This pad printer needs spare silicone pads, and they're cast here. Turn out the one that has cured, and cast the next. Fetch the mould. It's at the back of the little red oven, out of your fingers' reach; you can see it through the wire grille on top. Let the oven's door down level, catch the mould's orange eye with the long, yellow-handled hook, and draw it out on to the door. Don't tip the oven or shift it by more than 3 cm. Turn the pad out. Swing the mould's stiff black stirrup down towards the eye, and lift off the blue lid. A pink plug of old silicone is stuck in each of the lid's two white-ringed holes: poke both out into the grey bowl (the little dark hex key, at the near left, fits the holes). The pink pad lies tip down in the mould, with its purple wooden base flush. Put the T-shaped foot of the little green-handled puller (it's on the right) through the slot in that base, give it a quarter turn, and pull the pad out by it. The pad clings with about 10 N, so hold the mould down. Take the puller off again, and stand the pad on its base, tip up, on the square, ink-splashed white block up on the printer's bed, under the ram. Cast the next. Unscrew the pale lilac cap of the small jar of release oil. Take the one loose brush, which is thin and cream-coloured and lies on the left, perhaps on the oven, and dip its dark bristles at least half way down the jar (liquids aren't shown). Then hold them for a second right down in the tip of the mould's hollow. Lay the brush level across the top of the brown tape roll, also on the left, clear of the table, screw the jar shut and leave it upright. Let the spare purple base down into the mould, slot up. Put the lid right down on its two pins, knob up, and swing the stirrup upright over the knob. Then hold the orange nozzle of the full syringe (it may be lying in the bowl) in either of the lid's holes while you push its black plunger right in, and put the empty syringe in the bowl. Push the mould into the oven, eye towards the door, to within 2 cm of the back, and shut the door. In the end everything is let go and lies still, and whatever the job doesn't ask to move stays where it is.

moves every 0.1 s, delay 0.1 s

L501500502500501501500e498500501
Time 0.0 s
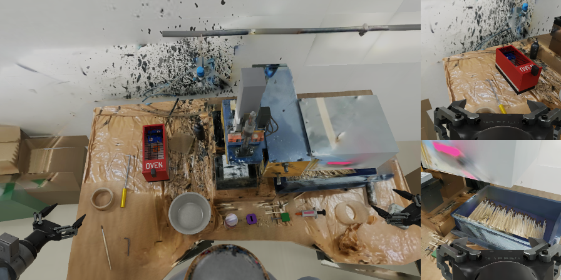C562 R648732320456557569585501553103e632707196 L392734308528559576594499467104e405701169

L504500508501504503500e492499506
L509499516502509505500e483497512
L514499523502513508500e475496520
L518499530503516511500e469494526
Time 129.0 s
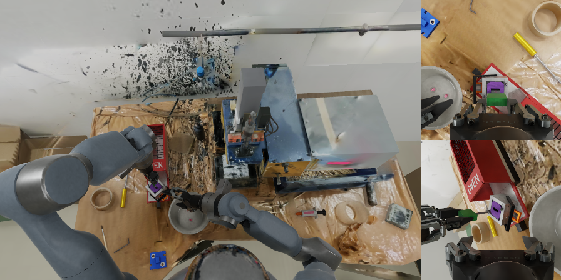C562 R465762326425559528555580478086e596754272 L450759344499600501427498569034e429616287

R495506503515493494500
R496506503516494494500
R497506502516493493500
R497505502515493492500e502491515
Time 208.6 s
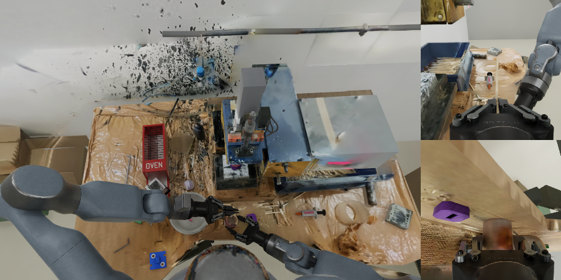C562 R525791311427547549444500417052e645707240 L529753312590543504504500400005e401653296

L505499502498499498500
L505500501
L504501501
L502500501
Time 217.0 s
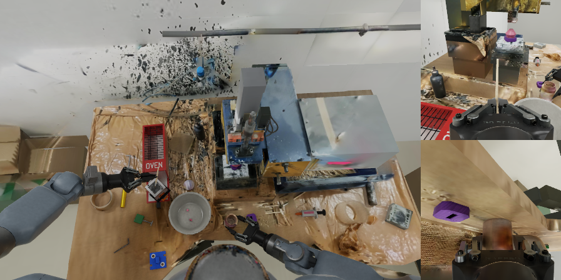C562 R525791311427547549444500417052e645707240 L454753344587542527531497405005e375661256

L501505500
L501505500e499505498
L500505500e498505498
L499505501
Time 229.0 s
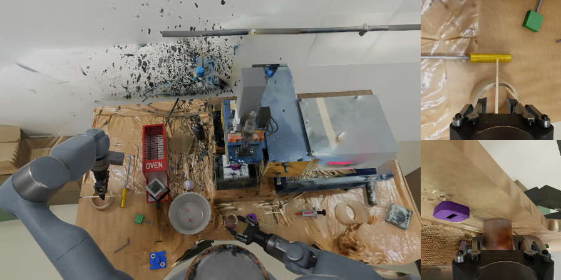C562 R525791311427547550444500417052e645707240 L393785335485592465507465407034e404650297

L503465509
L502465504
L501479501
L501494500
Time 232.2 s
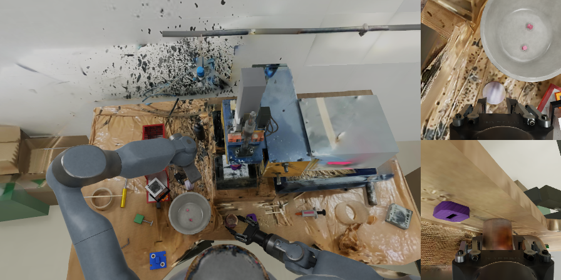C562 R525791311427547550444500417052e645707240 L479789353498600500416498446034e421658311

hold
hold
hold
L500508499499500500530
L500513500499500500530
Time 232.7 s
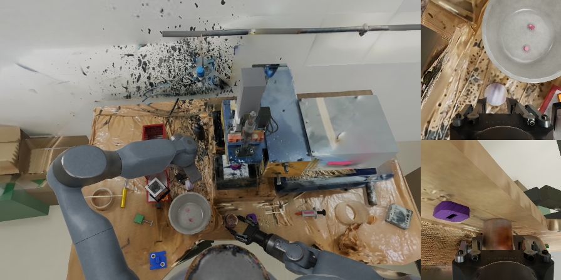C562 R525791311427547550444500417052e645707240 L480789353498600500416498446044e421659312

L500514501500500500520
L500510501500500500505
L500508500
L500507501
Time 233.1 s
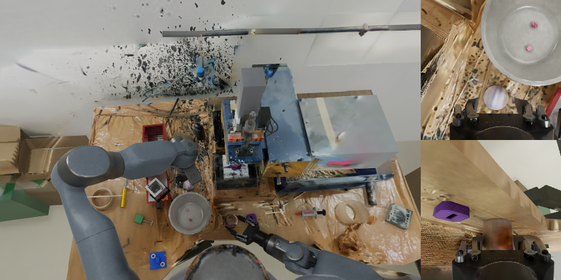C562 R525791311427547550444500417052e645707240 L480794353498600500416498446064e422662313

L499507500
L499507500
L500506500
L500506501
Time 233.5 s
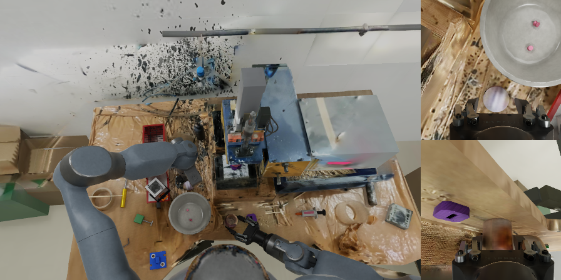C562 R525791311427547550444500417052e645707240 L480796353498600500416498446064e423663313

L499505501
L499504501
hold
hold
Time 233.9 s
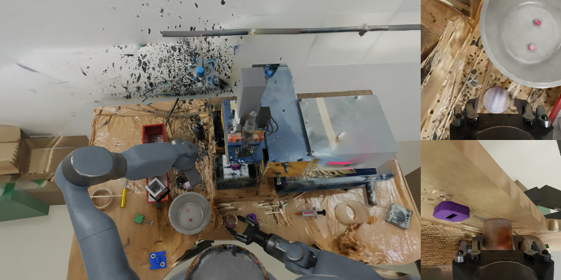C562 R525791311427547550444500417052e645707240 L480797353498600500416498446064e423664314

hold
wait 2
L500500500500500500460
L500500500500500500460
L500500500500500500460
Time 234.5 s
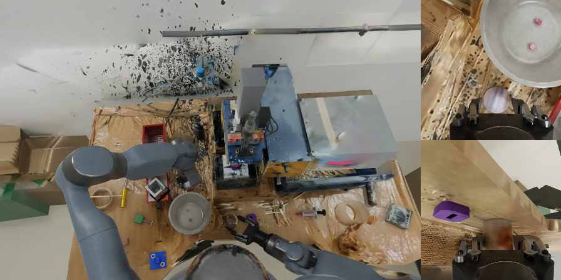C562 R525791311427547550444500417052e645707240 L480797354498600500416498446046e423664314

L500500500500500500460
L500500500500500500460
L500500500500500500460
L500477500
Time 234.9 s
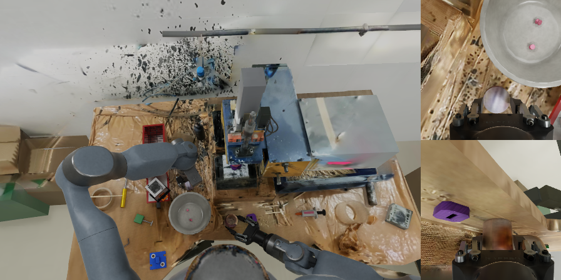C562 R525791311427547550444500417052e645707240 L480798354498600500416498446046e423662313

L500455500
L502442503
L502443501
L501467500
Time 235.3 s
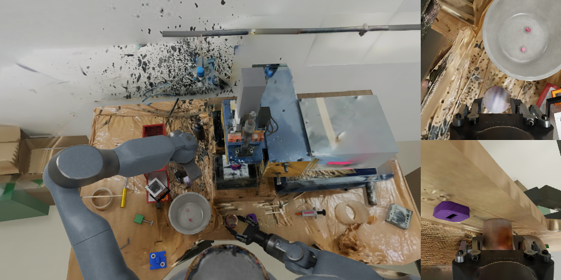C562 R525791311427547550444500417052e645707240 L479778353497600499416497446046e420654310

L501489501
L499500497
hold
hold
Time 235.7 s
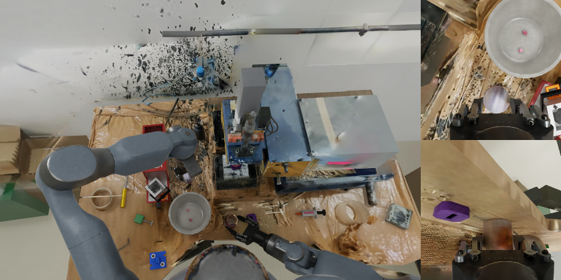C562 R525791311427547550444500417052e645707240 L480775353498600500416498446046e419650308

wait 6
L506498492e500498499
L518495470500499501490e501494498
L528490444500499502490e502490497
L528487427499501503490e503487496
L520488427499502504490e504488496
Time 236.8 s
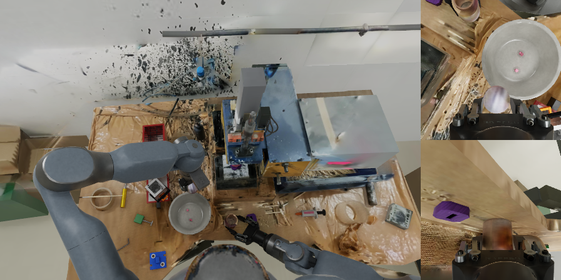C562 R525791311427547550444500417052e645707240 L487772335495600500418496443046e419648307

L510492449499502503490e503492498
L504496477e501496499
L501499496
hold
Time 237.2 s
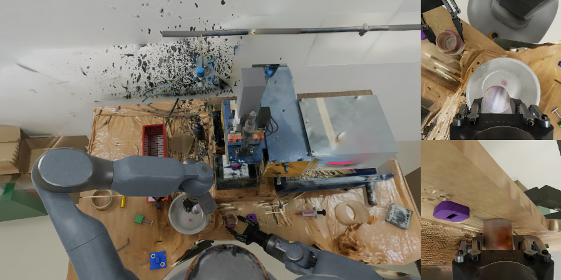C562 R525791311427547550444500417052e645707240 L489770322492600499417493444046e421646307

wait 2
L510502501e507503505
L535507500501501499490e525511518
L563513494501502497490e544522530
L580515486501502496490e554531533
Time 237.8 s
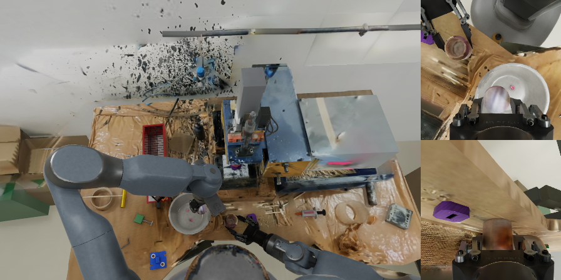C562 R525791311427547550444500417052e645707240 L502772320494600501417495445046e429650311

L578513479499501495490e552532527
L555508482498500496490e536523516
L523503494e515511506
L506500500
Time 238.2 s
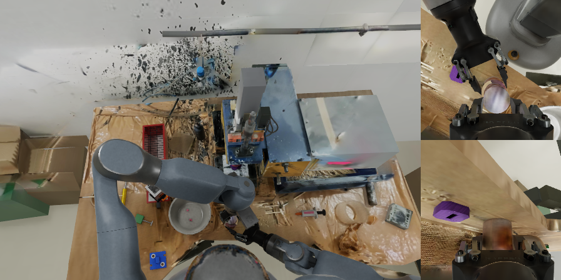C562 R525791311427547550444500417052e645707240 L524776313498600499416498446046e445658319

hold
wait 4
L500503499
L499505499
L499505500
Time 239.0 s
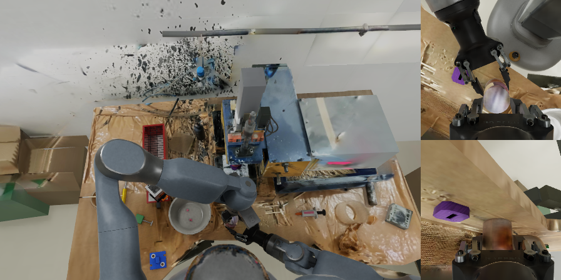C562 R525791311427547550444500417052e645707240 L524776313498600499416498445046e445659319

L499505501
L499505501
L499505501
L499504501
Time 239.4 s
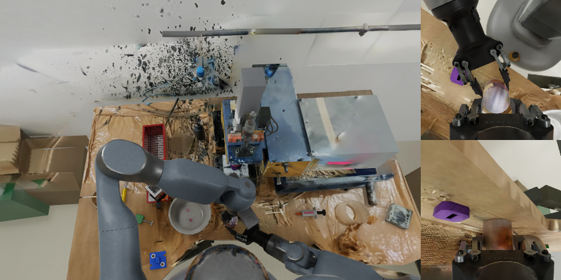C562 R525791311427547550444500417052e645707240 L524778313498600499416498445046e445660319

L500504501
L500504501
L500504500
L500504500
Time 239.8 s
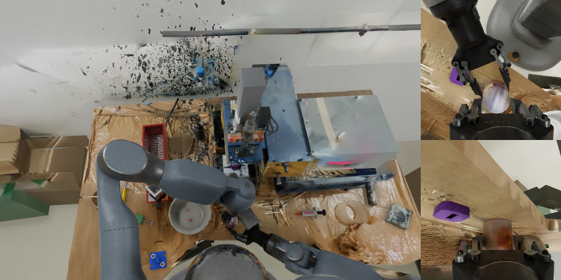C562 R525791311427547550444500417052e645707240 L524779313498600499416498445046e445662320

L499504501e497507501
L499504501e497508501
L500503500
L500503501
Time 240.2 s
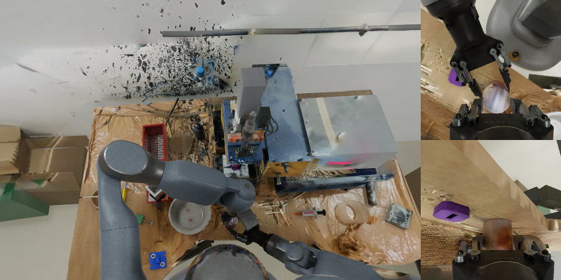C562 R525791311427547550444500417052e645707240 L524781313498600499416498446046e445663320

L499503501
L499503501
L499504501
L499504501
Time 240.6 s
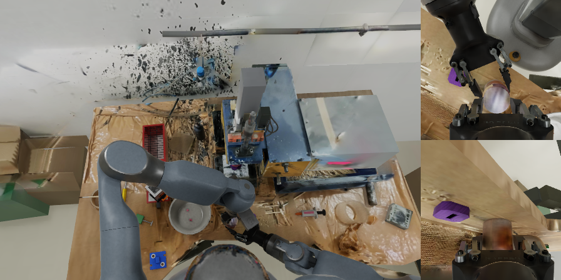C562 R525791311427547550444500417052e645707240 L524782313498600499416498445046e445664320

L499504501
L500500500
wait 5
L500500500500511500490
L500500500500522500490
L500500500500525500490
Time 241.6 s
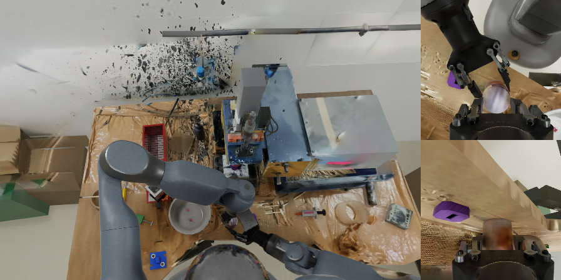C562 R525791311427547550444500417052e645707240 L524782313498600499409498460046e446664320

L500500500500525500490e497505501
L500500500500526500490e494511501
L500500500499525499490
L500500500500524499490
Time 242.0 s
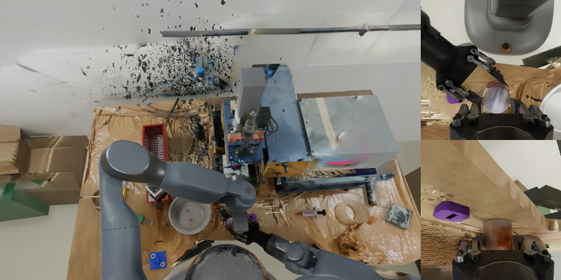C562 R525791311427547550444500417052e645707240 L525782314498600500400498498046e446664320

L500500500500524499490
L499500500500525500490e493513501
L499500500500525500490e491518502
L500500499500525499490
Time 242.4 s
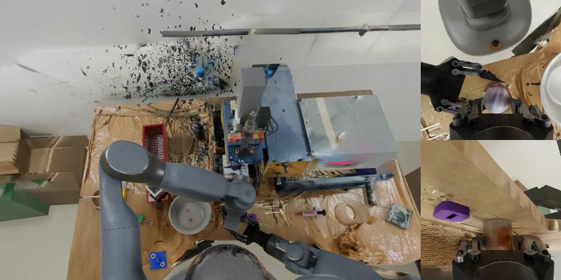C562 R525791311427547550444500417052e645707240 L526782314499600501406499535046e445666321

L500500500500525500490
L500500500500520500490e495512501
L500499500500515500490e493516501
L500499499499513499490
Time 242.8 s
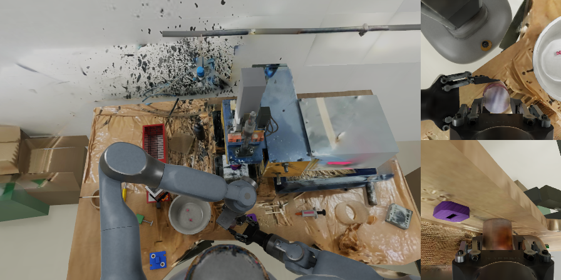C562 R525791311427547550444500417052e645707240 L527782313499600501421499562046e444669321

L500500500499513500490
L500500500500513500490
L500499500500514500490
L499499500500514500490
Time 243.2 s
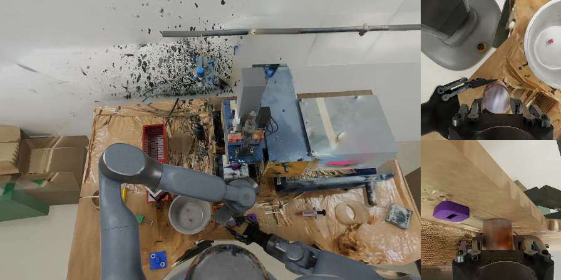C562 R525791311427547550444500417052e645707240 L527782313499600501435499576046e443671321

L500500500500514499490
L500500500500508499490
hold
L500500500
